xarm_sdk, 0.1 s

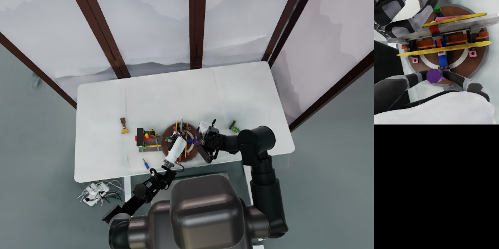R 409 -41 137, -8 53 -84, 95 -22 -23, 16, tips -29 134 182, -35 167 190, -34 130 137, -57 133 135, -75 133 133. L 422 65 154, 87 22 -45, 30 -95 12, 26, tips 47 129 181, 54 171 190, 48 129 136, 70 130 131, 89 132 128. Camera 40 19 1244, 36 -2 -93, -8 -100 -2
right.set_servo_cartesian([408.5, -40.9, 137.4, -164.8, -29.0, 69.7])
right.set_gripper_position(149)
right.move_thumb(-29.1, 133.6, 182.0)
right.move_index(-34.6, 166.9, 190.4)
right.move_middle(-34.4, 130.3, 137.1)
right.move_ring(-57.1, 132.6, 135.4)
right.move_little(-75.4, 132.6, 133.3)
left.set_servo_cartesian([422.5, 65.0, 154.4, 165.2, -62.5, 30.8])
left.set_gripper_position(242)
left.move_thumb(47.2, 128.8, 181.4)
left.move_index(54.0, 170.5, 189.6)
left.move_middle(47.9, 129.1, 135.6)
left.move_ring(69.6, 130.2, 131.1)
left.move_little(88.6, 132.1, 128.1)

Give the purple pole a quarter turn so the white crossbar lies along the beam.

right.set_servo_cartesian([406.3, -41.1, 134.2, -164.4, -28.7, 69.6])
right.set_gripper_position(0)
right.move_thumb(-29.2, 133.4, 182.2)
right.move_index(-34.7, 167.5, 190.6)
left.set_servo_cartesian([422.6, 64.9, 154.7, 165.3, -62.6, 30.6])
left.set_gripper_position(278)
left.move_thumb(47.0, 129.4, 181.1)
left.move_ring(69.5, 130.2, 130.9)
